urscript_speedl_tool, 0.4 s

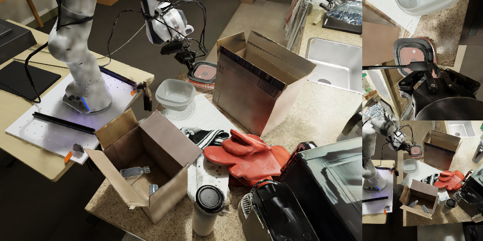R 55 778 1019, 42 89 -16, -80 45 40, 22. Camera 845, 0 77 64, 100 0 0

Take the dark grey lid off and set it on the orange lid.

speedl(in_tool([0.001, 0.000, -0.001, 0.00, 0.00, 0.00]), a=5)
rq_move(133)
